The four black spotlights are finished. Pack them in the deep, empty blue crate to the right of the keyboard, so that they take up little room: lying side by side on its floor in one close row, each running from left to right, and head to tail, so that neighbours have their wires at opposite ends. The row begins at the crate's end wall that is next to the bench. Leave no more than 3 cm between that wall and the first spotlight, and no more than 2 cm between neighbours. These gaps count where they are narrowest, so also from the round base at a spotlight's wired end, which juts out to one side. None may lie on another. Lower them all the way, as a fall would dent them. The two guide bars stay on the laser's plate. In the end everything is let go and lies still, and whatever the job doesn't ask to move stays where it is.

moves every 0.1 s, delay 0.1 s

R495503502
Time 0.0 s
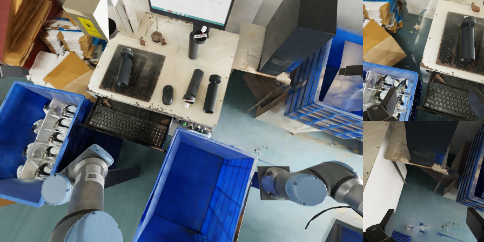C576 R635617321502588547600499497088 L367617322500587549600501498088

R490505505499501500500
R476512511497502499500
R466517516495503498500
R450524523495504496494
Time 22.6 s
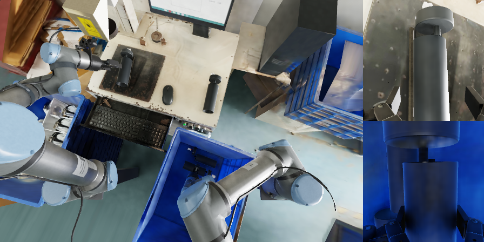C576 R526810240525588540468546417062 L411696375543584534590458490080

R502511503
R502505502
hold
hold
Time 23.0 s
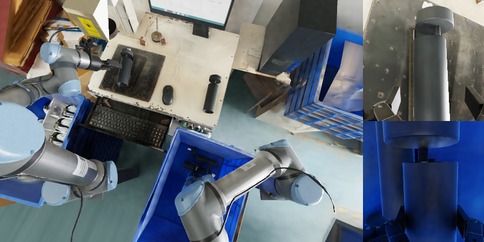C576 R526814241524588540468546417062 L411696375543584534590458490080

hold
R502505502
R502510504
R502515505
R502517506
R502515505
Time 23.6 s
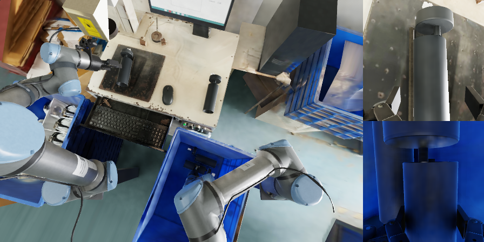C576 R527818242524588540468547418062 L411696375543584534590458490080

R501513505
R500510503
R501508503
R500504501499500500514
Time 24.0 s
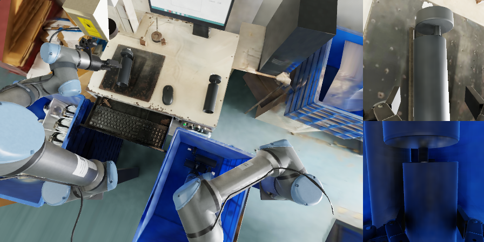C576 R528822244524588540468547418062 L411696375543584534590458490080

R500502500499500500510
R499500499500500500510
R499500499500500500505
hold
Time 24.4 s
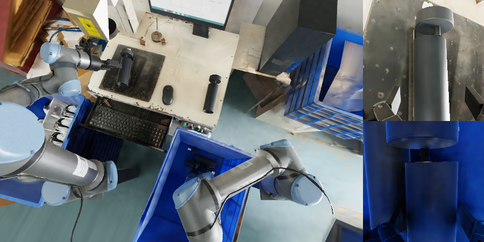C576 R528823244524588540468546417072 L411696375543584534590458490080

hold
hold
hold
R498495497 L503504502499500501500
R497489495 L506509504500500502500
